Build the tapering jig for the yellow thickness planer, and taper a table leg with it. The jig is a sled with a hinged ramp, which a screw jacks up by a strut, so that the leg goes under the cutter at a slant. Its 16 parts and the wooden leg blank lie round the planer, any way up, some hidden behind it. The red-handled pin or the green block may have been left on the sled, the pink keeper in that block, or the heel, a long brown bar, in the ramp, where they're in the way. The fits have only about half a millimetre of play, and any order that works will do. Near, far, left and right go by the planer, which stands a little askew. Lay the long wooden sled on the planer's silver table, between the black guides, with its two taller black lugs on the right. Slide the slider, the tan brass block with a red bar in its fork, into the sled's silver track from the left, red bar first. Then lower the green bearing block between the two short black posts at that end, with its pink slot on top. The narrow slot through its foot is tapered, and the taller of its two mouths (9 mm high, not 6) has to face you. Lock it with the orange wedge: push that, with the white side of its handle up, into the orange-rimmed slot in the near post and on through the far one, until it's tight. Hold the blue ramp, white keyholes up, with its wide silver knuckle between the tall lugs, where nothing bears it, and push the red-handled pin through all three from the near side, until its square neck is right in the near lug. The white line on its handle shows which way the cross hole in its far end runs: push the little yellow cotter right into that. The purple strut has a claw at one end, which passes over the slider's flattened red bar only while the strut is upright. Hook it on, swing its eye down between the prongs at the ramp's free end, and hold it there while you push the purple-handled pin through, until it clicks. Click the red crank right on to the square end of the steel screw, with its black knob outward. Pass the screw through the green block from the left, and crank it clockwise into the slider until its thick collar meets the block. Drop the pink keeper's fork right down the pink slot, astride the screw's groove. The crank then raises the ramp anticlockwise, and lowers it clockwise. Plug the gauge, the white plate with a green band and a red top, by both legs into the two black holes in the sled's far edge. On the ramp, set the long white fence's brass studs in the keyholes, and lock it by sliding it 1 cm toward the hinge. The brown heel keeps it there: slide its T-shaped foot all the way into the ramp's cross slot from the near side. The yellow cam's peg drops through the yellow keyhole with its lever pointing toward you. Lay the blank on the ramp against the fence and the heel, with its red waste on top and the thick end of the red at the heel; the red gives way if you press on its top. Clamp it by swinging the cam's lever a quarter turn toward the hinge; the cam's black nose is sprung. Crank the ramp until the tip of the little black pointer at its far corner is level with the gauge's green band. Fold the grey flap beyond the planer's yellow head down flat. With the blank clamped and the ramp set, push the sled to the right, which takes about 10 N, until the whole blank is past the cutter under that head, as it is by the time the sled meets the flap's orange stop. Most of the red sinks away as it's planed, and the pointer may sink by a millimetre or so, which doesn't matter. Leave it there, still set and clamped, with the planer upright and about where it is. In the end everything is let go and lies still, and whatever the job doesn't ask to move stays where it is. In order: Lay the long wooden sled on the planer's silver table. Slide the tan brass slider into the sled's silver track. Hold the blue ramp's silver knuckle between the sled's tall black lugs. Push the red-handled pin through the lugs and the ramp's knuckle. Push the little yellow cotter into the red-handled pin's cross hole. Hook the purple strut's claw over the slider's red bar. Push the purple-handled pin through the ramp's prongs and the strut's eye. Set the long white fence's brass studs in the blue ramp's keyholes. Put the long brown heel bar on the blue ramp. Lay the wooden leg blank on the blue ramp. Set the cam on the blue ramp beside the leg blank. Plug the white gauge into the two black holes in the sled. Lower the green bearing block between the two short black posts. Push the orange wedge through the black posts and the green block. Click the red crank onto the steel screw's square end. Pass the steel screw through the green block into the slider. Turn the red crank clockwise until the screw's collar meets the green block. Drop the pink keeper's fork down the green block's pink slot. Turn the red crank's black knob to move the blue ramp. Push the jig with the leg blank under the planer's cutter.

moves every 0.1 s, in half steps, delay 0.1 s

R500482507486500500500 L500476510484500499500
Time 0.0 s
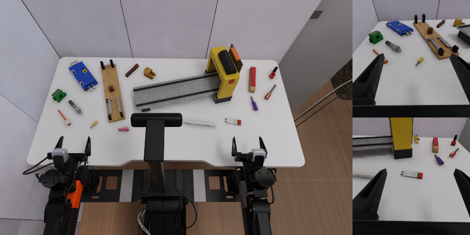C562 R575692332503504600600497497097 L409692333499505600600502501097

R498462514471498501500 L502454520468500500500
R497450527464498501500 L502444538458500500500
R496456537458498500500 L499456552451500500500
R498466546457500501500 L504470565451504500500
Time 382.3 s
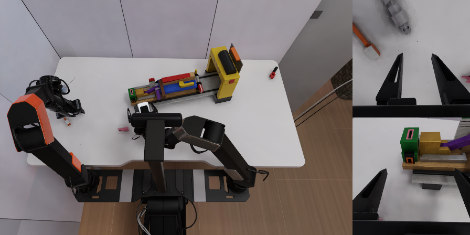C562 R466702373466527590594508533097 L397711366512597520592482535041

L455514488479468505500
L458514488482470505500
L464512491483474504500
L473510492487478502500
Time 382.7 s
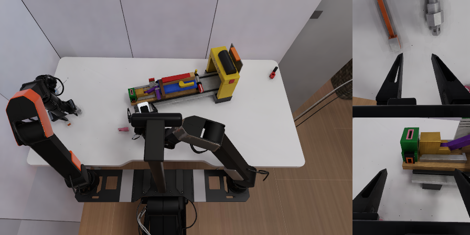C562 R466702373466527590594508533097 L389713363504600509584492554041

L484508499493488500500
L486506498494490502500
L484504499494488502500
L484506499494488502500
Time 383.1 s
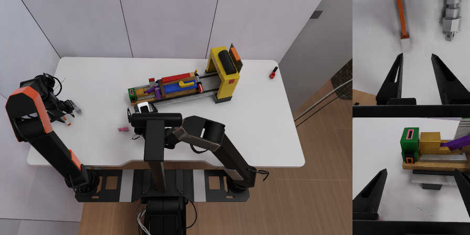C562 R466702373466527590594508533097 L386714362502600504579496561041

L484506499494488502500
L483506497493488500500
L483506497493488500500
L490504500496492501500
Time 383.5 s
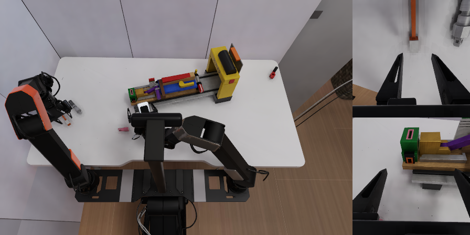C562 R466702373466527590594508533097 L383715361501600499574501567041

L497504502
L498502504
L498502504
L498500504
L498500504
hold
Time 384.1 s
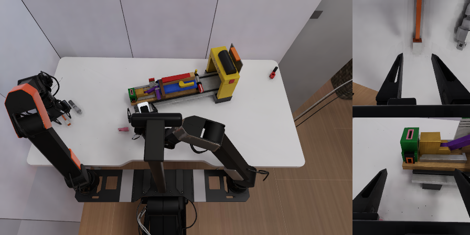C562 R466702373466527590594508533097 L382715361500600498574501568041

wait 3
L502512503502500499500
L501522504
L502524503500500497500
L503520500
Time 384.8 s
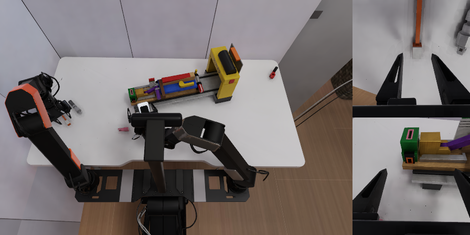C562 R466702373466527590594508533097 L382718362500600499573501568041

L503518500502500499492
L502516499502500499491
L503516498499500498495
L503516498
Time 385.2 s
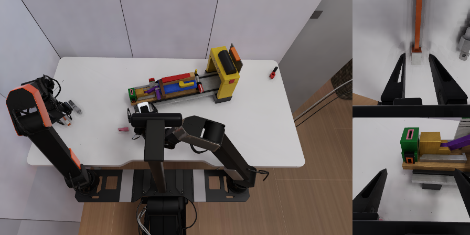C562 R466702373466527590594508533097 L382721362501600499573500568033

L504514499
L504510499500500500468
L502504499500500500468
L502502499500502500482
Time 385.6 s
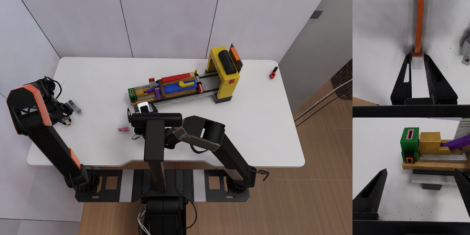C562 R466702373466527590594508533097 L382722362501600499572500569013

L502500499500502500488
L503500500500500500488
L502500499500500500488
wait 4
R501486512507488493500 L503480500
R503472522514476485500 L503458500500502500490
R511466526514478488500 L526448506504510499490
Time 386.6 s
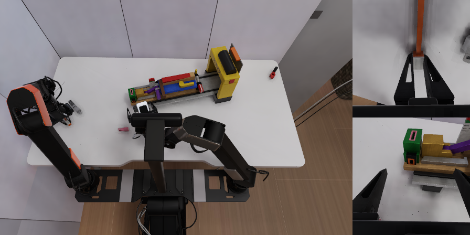C562 R465701375460526588591500541097 L383720361502600497573501569013

R512464521514480492500 L550450512507516500490
R508470514511482495500 L553460509507516500490
R511478512511484495500 L557464509507516500490
R511478512513484494500 L564466504507518500490
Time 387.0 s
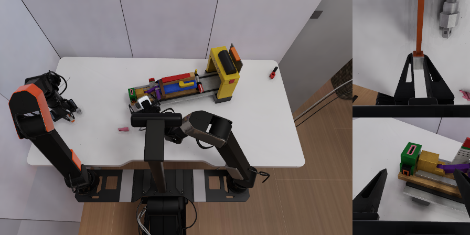C562 R466695378450521584584490553097 L392713362502600500579499561013

R511478512513482494500 L573466503507520500490
R508484509508490497500 L547476504506514498490
R513486508508490497500 L547478501506514498490
R512486506511484495500 L559478498504516499490
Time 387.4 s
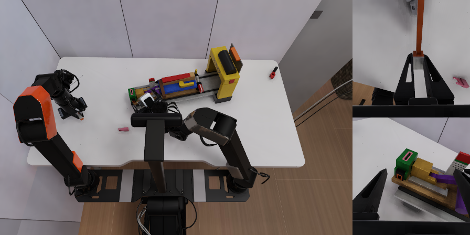C562 R468693380442518579577483561097 L403709363503600502585496553013

R518484512513484494500 L575474496504522499490
R513486508508490497500 L548480498504514499490
R515488507508490497500 L547482497504512499490
R519490506513484494500 L559484493504514499490
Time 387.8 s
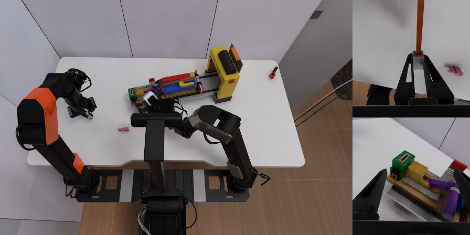C562 R470691381435516574570476567097 L414706361504600503590495544013

R525490512513484494500 L575482492506520501490
R530492511513484494500 L577484488506520501490
R530494508515484494500 L579488487504518499490
R534498510514484492500 L576490486502518499490
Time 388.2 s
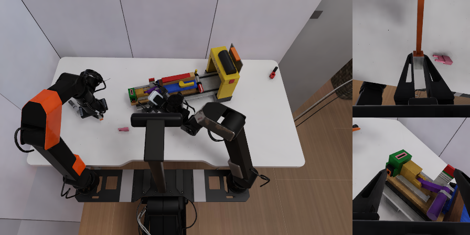C562 R475690383426512567560465572097 L429704359505600504594494534013

R523500506508490494500 L548492491502512499490
R529498507509492496500 L548498491502510499490
R533500502513486494500 L560500488501508502490
R543506509513486491500 L576500486501512502490
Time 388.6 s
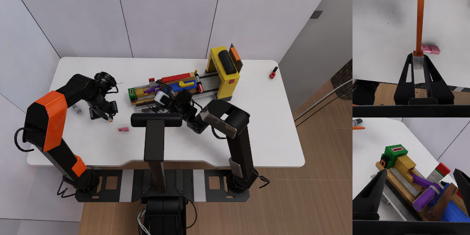C562 R480691384421512560550457575097 L439703356506600505596493527013

R529502507508492494500 L550500492500510500490
R512498504 L549506490498506501490
R500496497 L561506487497502502490
R499498496 L571508487497506502490
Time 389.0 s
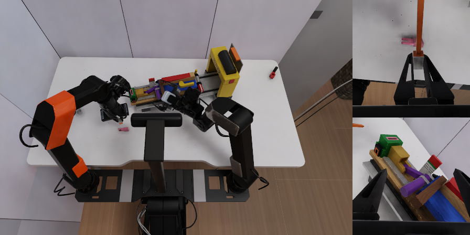C562 R484691385420512558547453575097 L450703354506600504597493524013

R499498496 L550508492500506503490
R499498498 L540508494498500504490
L537504496497496502490
L536506499497498502490
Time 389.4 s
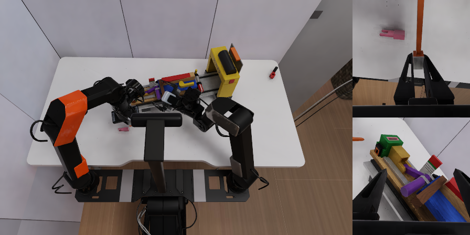C562 R484691385419512558547453575097 L459704352505600503597495524013

L530506501496498505490
L524506500
L518506502
L509504506498498501490
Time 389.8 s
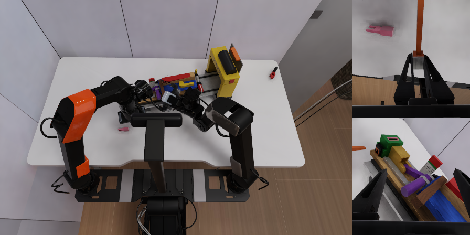C562 R484691385419512558547453575097 L464705352503600501597497524013

L503500515
L501500519
L500502522
L500502517498498501490
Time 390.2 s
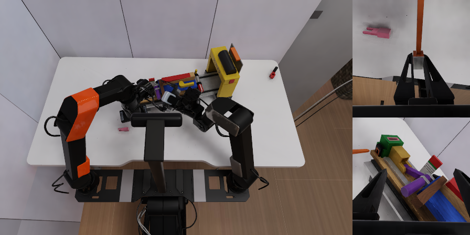C562 R484691385419512558547453575097 L465705354502600501597497525013

L500502510
L499500506
L498500504
L499498506
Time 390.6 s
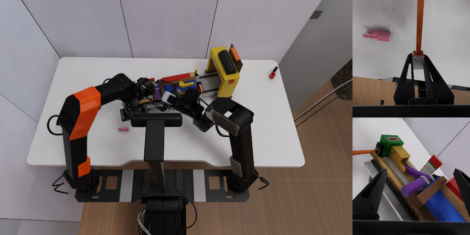C562 R484691385419512558547453575097 L465706355502600500597498525013

L499498506
hold
hold
hold
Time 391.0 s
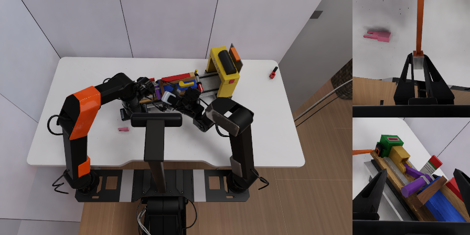C562 R484691385419512558547453575097 L465705355502600500597498526013

hold
L500502503500502500490
L498504504502506499490
L497504507
L496502505
L497500507
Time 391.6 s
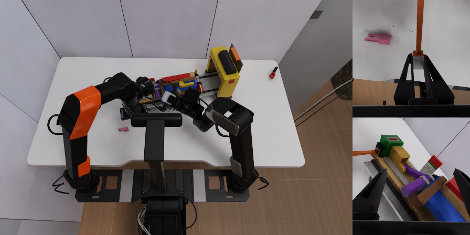C562 R484691385419512558547453575097 L464706356502600500597498523013

L499500506
L501500504
hold
hold
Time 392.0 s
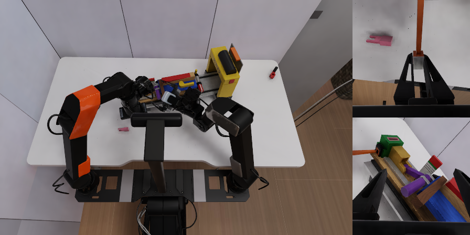C562 R484691385419512558547453575097 L464706357502600500597498523014

hold
L503500500498498501490
L503500500496496501490
L501502502
L498502504
L499500506
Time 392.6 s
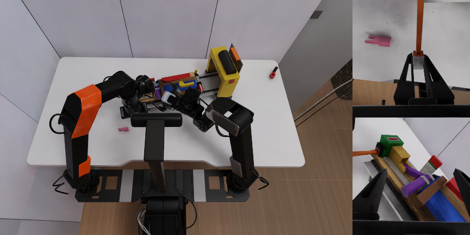C562 R484691385419512558547453575097 L464706357502600499597499524014

L497500507
L499502508
L497502509
L496500512
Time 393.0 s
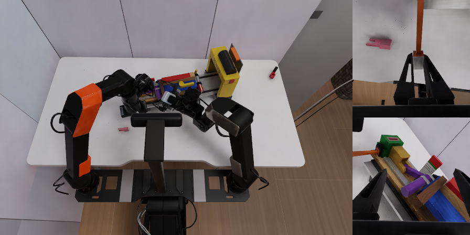C562 R484691385419512558547453575097 L464706359502600499597499525014

L495500513
L496502512
L499502506
hold
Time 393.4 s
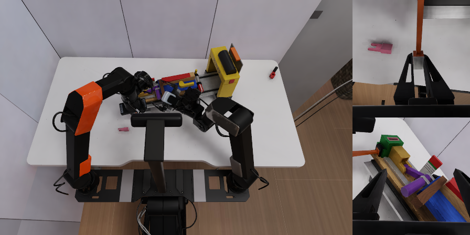C562 R484691385419512558547453575097 L463706362502600499597499525014

hold
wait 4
L497500509
L495502521
L492502527
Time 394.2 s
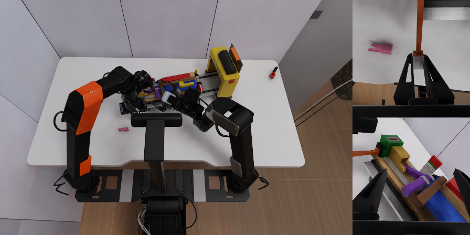C562 R484691385419512558547453575097 L463706363502600499597498524014

L492504527
L494504526
L493504525
L493504522
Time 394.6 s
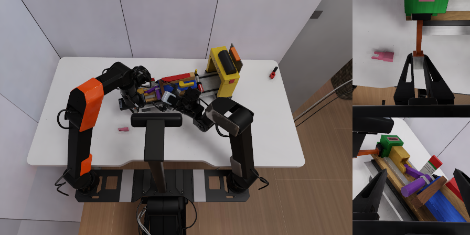C562 R484691385419512558547453575097 L462706368502600499597499525014

L495504521
L495504521
L495504521
L498502514
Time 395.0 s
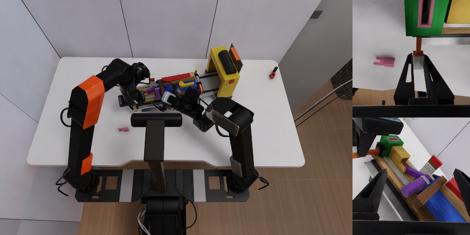C562 R484691385419512558547453575097 L461706372502600499597499525014

L496502512
L496502515
L496502512
L496502512
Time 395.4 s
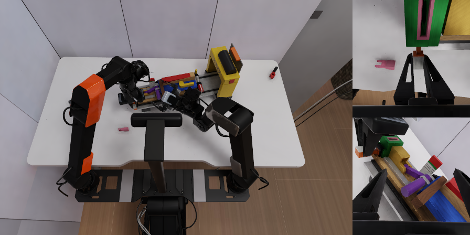C562 R484691385419512558547453575097 L460706374502600499597499525014

L496502512
L496504515
L494504516
L496502515
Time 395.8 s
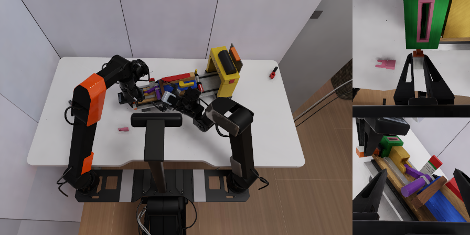C562 R484691385419512558547453575097 L460706374502600497597499524014

L498502514
L496502512
L496502512
L496502512
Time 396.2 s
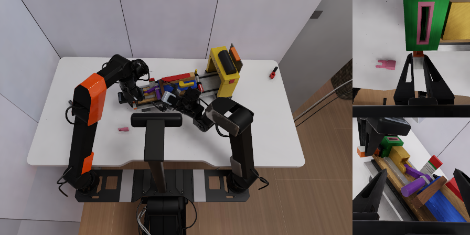C562 R484691385419512558547453575097 L460706374502600496597499524014

L496502512
L497502509
L499502508
L497502507
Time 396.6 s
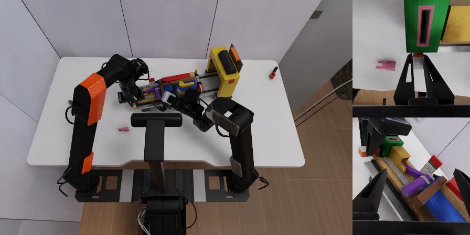C562 R484691385419512558547453575097 L460706375502600497597499524014

L499502506
L499502506
L499502506
L499502506
L499502506
L499502506
L499502506
L499502506
L499502506
L497502507
L499502508
L499502508
L498502511
L497502509
L497502509
L497502509
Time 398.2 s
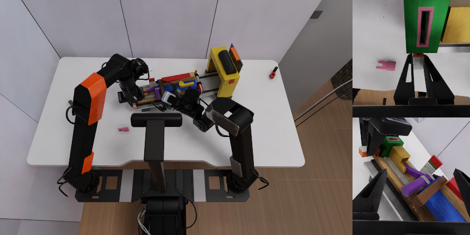C562 R484691385419512558547453575097 L460706375502600496597499524014

L497502509
L497502509
L497502509
L497502509
L497502509
L497502509
L497502509
L497502509
L497502509
L497502509
L500500507
L502500503504500499490
L502500503504500499515
L502498506504500499515
L503498500502500499512
L503498481494502499500
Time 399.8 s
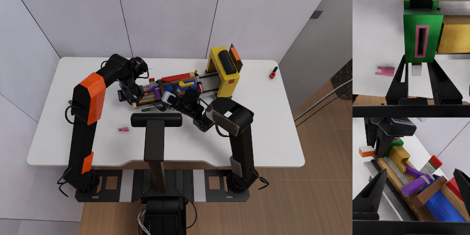C562 R484691385419512558547453575097 L459707378502600501597497525027

L505498479494502499500
L506496481494502499500
L504496485
L505496489
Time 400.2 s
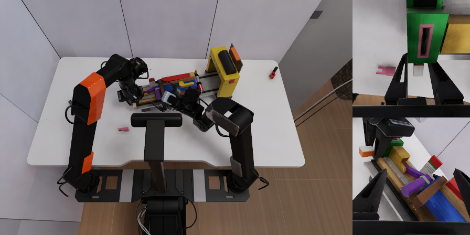C562 R484691385419512558547453575097 L459707377502600500597498525027

L504496492
L502498496
hold
hold
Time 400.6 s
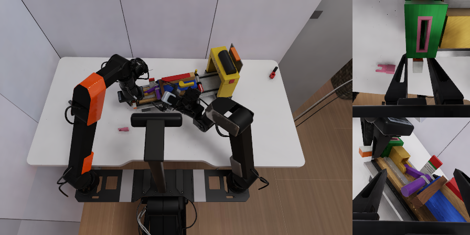C562 R484691385419512558547453575097 L460707376502600499597498525027

hold
R530496501497510500500 L499488496
R561490504494518499500 L500474493500500503500
R577484502493522500500 L503466493
R557482504496516501500 L503478498
R554476504496516501460 L483488500501498502500
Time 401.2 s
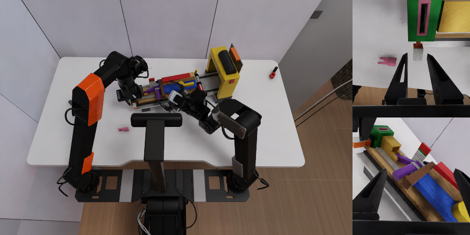C562 R494690385426515565554455571097 L460701374502600499597498525027

R565474506493522500460 L466486500500496503500
R578468507493524500468 L453480499501492502500
R576456503497524502487 L439484503501490502520
R574450505495524503500 L429492506501488502520
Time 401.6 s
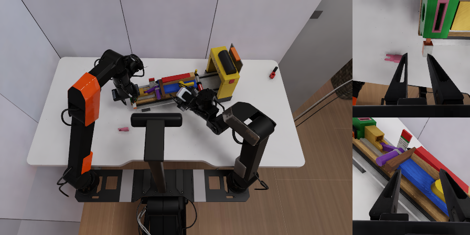C562 R507687387437520575564459565052 L453699373501600497596500528036

R572450501495522503500 L425496508504486502511
R553456502498518504500 L445496504504490502500
R552454501499518506500 L445498504503490500500
R560454499496520505500 L434504507503488500500
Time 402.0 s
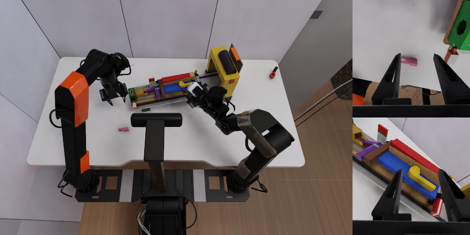C562 R518681387446523581572463558051 L442699374500600498594501535047

R572450499496522505500 L422506508501484502500
R552454498499516506500 L445502504501488502500
R554460494500516507500 L447506505503488500500
R565464491497518507500 L440512508502488499500
